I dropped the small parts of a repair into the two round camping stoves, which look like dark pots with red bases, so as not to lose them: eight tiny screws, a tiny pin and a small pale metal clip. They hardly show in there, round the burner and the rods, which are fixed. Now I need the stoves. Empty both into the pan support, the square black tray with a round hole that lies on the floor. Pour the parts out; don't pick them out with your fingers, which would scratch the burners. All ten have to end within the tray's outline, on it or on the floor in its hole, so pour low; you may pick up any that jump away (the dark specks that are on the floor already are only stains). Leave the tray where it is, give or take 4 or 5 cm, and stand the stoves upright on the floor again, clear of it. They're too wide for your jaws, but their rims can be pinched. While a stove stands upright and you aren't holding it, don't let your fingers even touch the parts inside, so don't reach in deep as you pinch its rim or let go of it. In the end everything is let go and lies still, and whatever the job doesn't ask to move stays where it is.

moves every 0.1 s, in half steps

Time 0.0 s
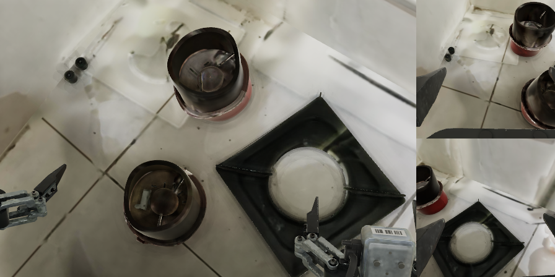C571 R521653282505556583600500493102e516580133 L423655299533559574592498461101e363578166

R504498482497488499500 L524518496502508499460
R510496465494478500500 L547536491504518499460
R514498472495486497500 L535532491502514499460
R512496473495484497500 L533534491502512499461e478514530
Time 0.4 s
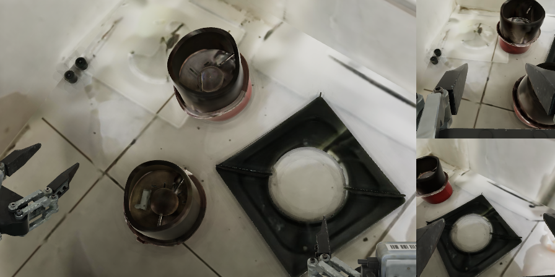C571 R522652277496559581600500505102e523574131 L429660298539557572588499453055e362581169

R508496461494476500500 L548540493504518499473e477522539
R515496474497484497500 L534534493502514499485
R511498475497486497500 L529532492502512499500
R505498471496484499500 L534532493502514499500
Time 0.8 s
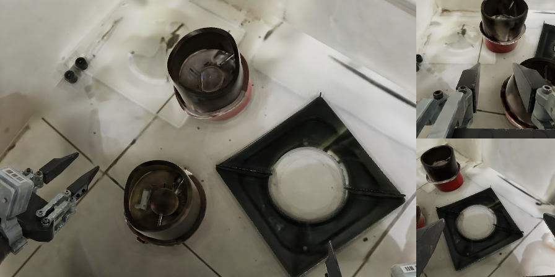C571 R523651271486561578598500518102e531568129 L437666296547555569583499444035e359584174

R513500470493484498500 L534534493502512499500
R507500483496490499500 L518520498502508499500
R508500487497492499500 L515518495500506500500
R505500484497492499500 L516516497502506499500
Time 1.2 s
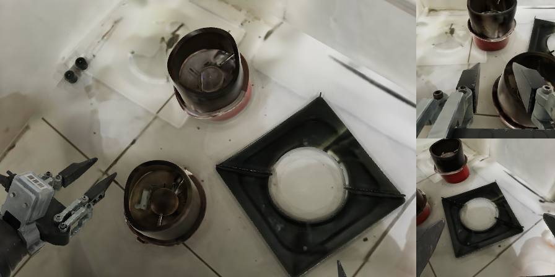C571 R525651267480563575597500525102e537563129 L441671296551554567579500439035e359587178

R507502483497492499500 L520516496502508499500
R504500486498494501500 L514516498500506500500
R504502488497494499500 L512512498500506500500
R505502490497494499500 L512512498
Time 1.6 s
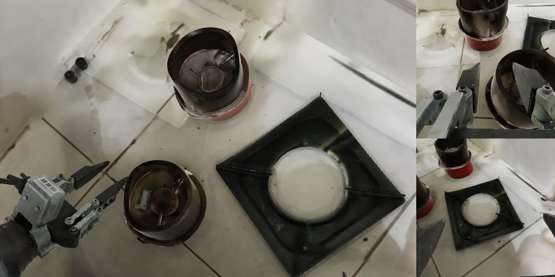C571 R525651265477564574595500530102e539560129 L444673295554554565577500436034e359589180

R505500490497494499500 L510512499502504499500
R504500488 L512510498502504499500
R501500491498496501500 L508508497
R501500496 L504502499
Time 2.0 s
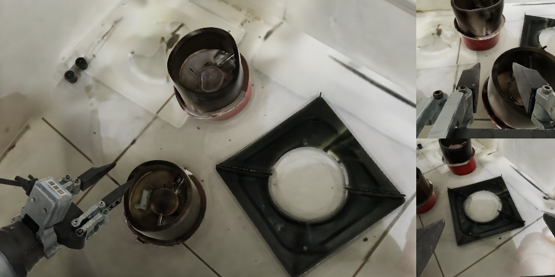C571 R525651264475564572595500533102e541559129 L445675295556553564576500434034e359590181

hold
hold
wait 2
L515518514
L525532525
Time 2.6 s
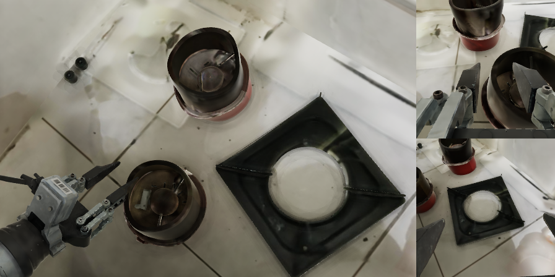C571 R526651263475565572594500533102e541559129 L447677296556553564575500434034e361591182

L520528523
L511530513
L507532508
L506528506
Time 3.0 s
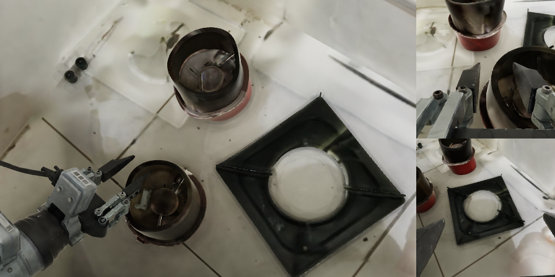C571 R526651263475565572594500533102e541559129 L450683299556553564575500434034e364596186

L503522503
L503518501e495506516
L503516501e493504517
L501516502
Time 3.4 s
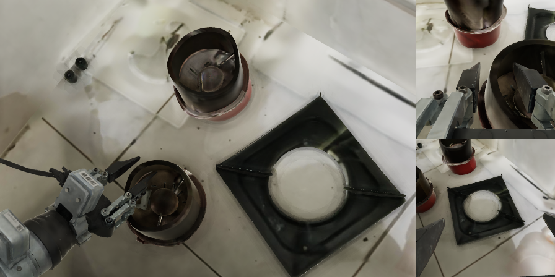C571 R526651263475565572594500533102e541559129 L451686300556553564575500434034e364597188

L498516501
L498516501
L500512500
L500506500
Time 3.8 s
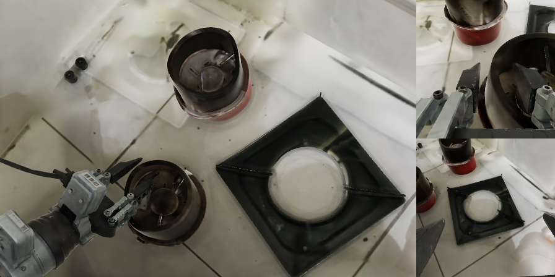C571 R526651263475565572594500533102e541559129 L451688300556553564575500434034e365598189

hold
hold
hold
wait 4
L498502501500502500465
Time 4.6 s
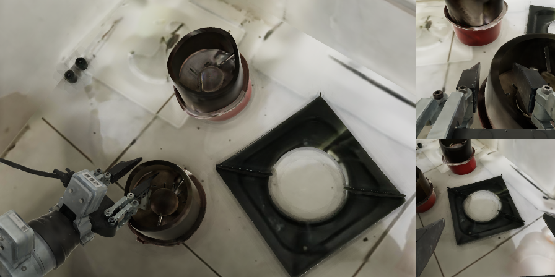C571 R526651263475565572594500533102e541559129 L451688300556552564575500434029e365598189

L498502501500502500465
L496502501500500500476
L496498499500500500483
L495498497500500500483
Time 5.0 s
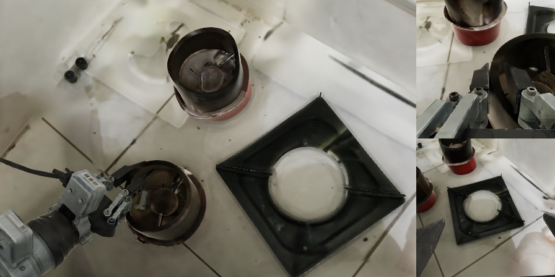C571 R526651263475565572594500533102e541559129 L451688300556552564575500434017e364598189

L497498499500500500484
L500480500
L500462500
L503436503
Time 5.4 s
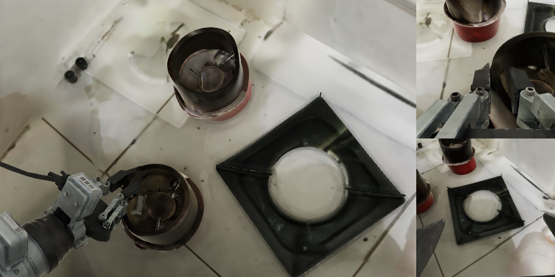C571 R526651263475565572594500533102e541559129 L450687298556554563575500434015e363597188

L506416511
L508438512
L506466511
L504484507
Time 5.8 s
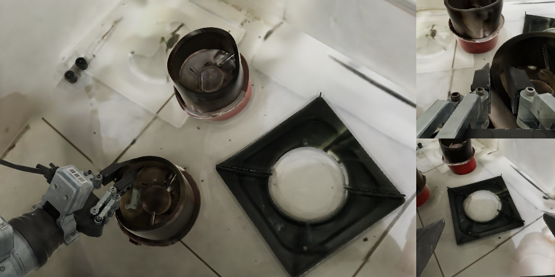C571 R526651263475565572594500533102e541559129 L450679299556554563575500434015e361594186

L504486507
L505486509
L505484509
L503488508
L501492504
hold
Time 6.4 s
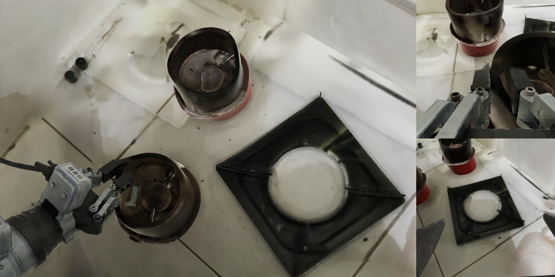C571 R526651263475565572594500533102e541559129 L450677299556553564575500434015e360594187

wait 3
L509486501511510507490
L516474505521520514490
L530468503527524517490
L540468499527524517490
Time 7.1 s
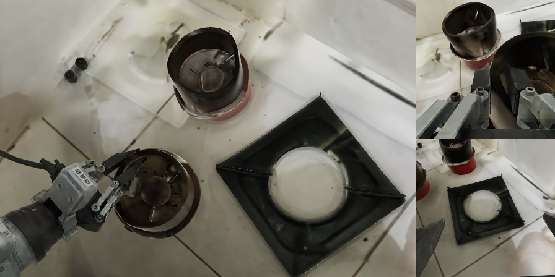C571 R526651263475565572594500533102e541559129 L454672300560549563564518426015e357594190

L553472493526524515490
L559474493528522514490
L567478493528522516490
L573482491528522516490
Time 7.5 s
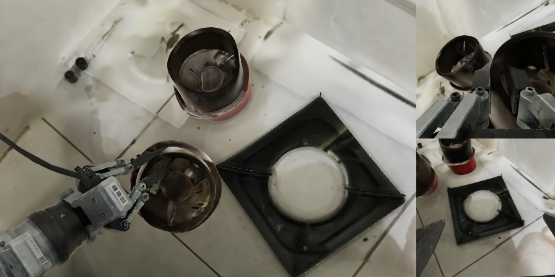C571 R526651263475565572594500533102e541559129 L465667299565543563548541422015e357596194

L574486494526520515490
L576492494526518515490
L550494498518512509490
L550498498515512508490
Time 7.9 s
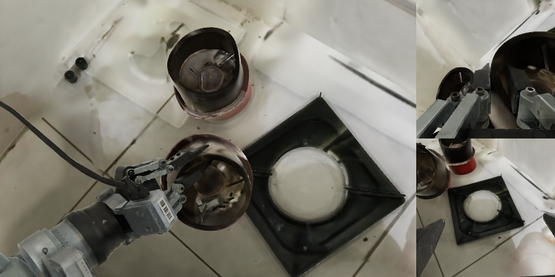C571 R526651263475565572594500533102e541559129 L478666298569539561534557425015e361600199

L561500501523516513490
L555496501518512509490
L556500503518510509490
L563504506523514513490
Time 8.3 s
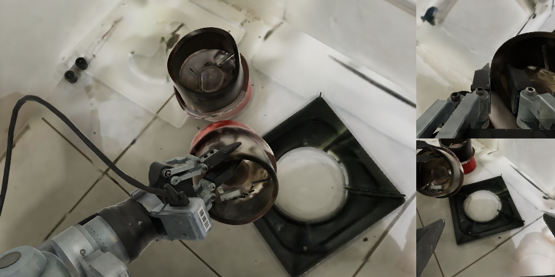C571 R526651263475565572594500533102e541559129 L489665298572536560521570432015e365605205

L556500505518512509490
L553502508520510508490
L563508511527514512490
L553504508520510508490
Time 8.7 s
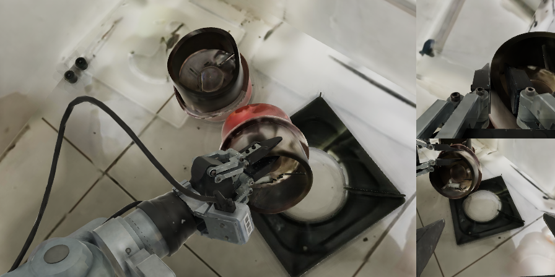C571 R526651263475565572594500533102e541559129 L501666300575532558510581442015e372609212

L550508511520510510490
L561512513528514514490
L546504512519510506490e522512547
L539510510520510508490e519510551
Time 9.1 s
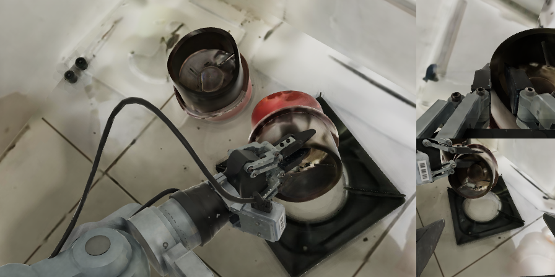C571 R526651263475565572594500533102e541559129 L510667302577529557502588453015e377612219

L548518511530514513490
L555518513534516514490
L550518511534516514490
L535526505535514516490
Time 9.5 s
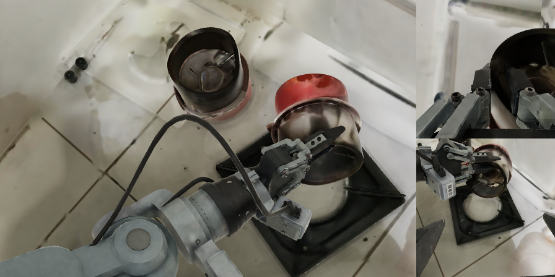C571 R526651263475565572594500533102e541559129 L520671304581524554486597478015e383614230

L529526499534514514490
L520528489534514514490e515500546
L510530486534514514490e512498542
L501532485536514513490
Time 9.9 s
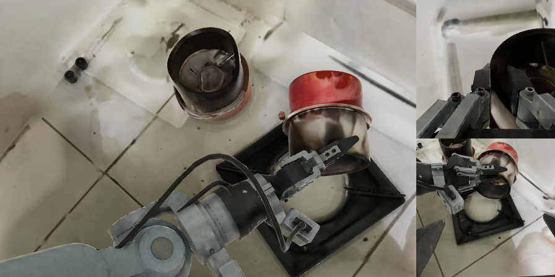C571 R526651263475565572594500533102e541559129 L523677302584519551476597504015e387614237

L491534490536512513490
L489528493536512513490
L490518495535512511490
L492512494533510510490
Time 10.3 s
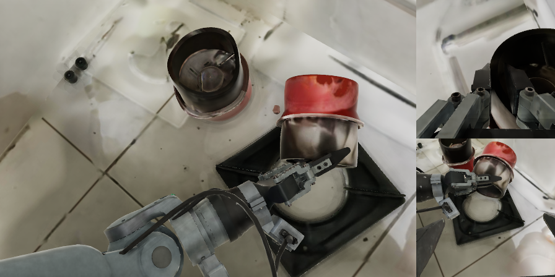C571 R526651263475565572594500533102e541559129 L520682301587515548469590529015e388613241

L491508492531510511490e500496525
L496506487528510510490e501496521
L498504482530510507490
L500506481528508508490
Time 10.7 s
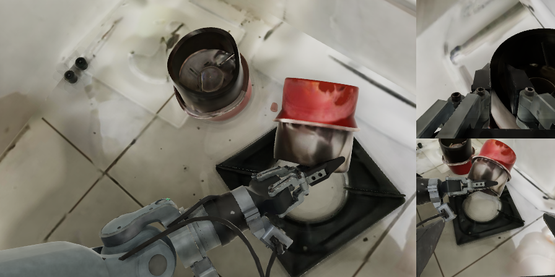C571 R526651263475565572594500533102e541559129 L518684299589512545465580549015e388613244

L502508480526508508490
L501504483525506506490
L499506484525506506490
L499506484525508506490
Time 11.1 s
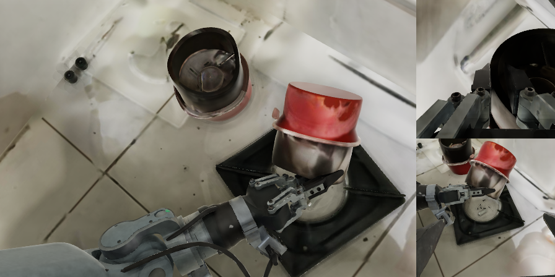C571 R526651263475565572594500533102e541559129 L518686295590509542464568563015e389613245

L499504485525508506490e510504486
L498498488525506506490e504504482
L495494491525504504490
L493492492525504506490
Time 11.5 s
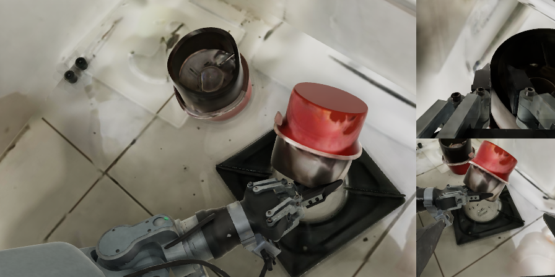C571 R526651263475565572594500533102e541559129 L517686293592507539464556575015e390613243

L493492492525506506490
L495488491527506506490e494502489
L496486493527506506490e494502483
L494490500513500502490
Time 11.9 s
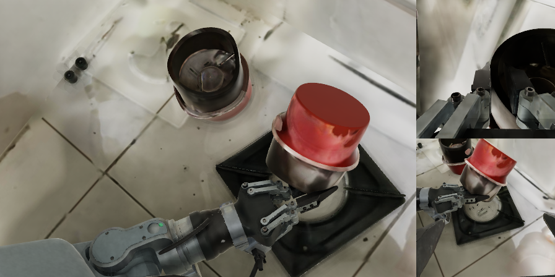C571 R526651263475565572594500533102e541559129 L515685291593506536464539585015e388613242

L501490502
L503492501
L504492499
L504492499
L504492499
L502494499
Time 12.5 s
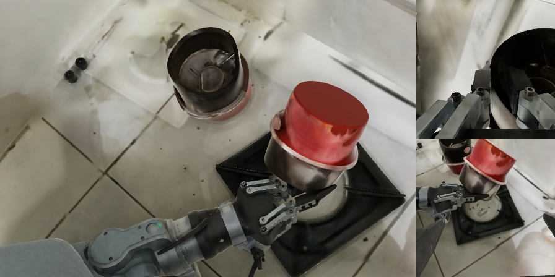C571 R526651263475565572594500533102e541559129 L515684292593505537464538585015e388613242

L502496499
hold
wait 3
L505504503485498494490
L509508508469494489490
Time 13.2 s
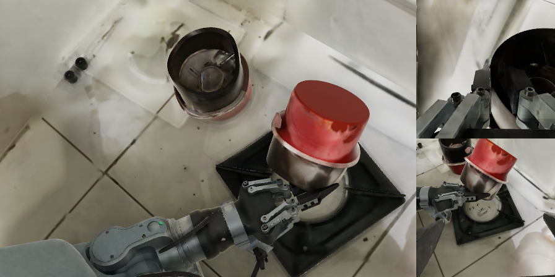C571 R526651263475565572594500533102e541559129 L516684292593504537465542584015e388613242

L510510511465492490490
L509510514465492490490
L508502518465490489490e508506472
L506494519463490489490e501504472
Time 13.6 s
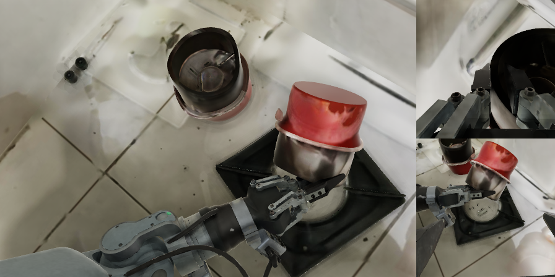C571 R526651263475565572594500533102e541559129 L518686295591508542464567565015e391615238

L503488522463490489490
L504482524467490488490
L504482524467490488490
L505486522465490489490
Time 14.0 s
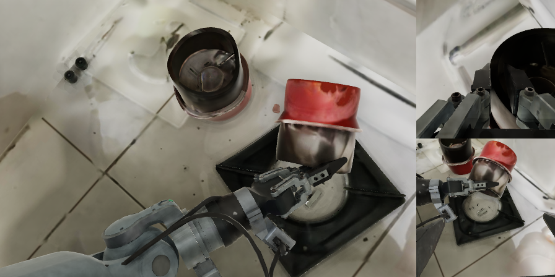C571 R526651263475565572594500533102e541559129 L519683300588513546466584542015e390615235

L508486516467490488490
L511484509467490488490e495500497
L516478503466490486490e495500497
L520472498468490485490
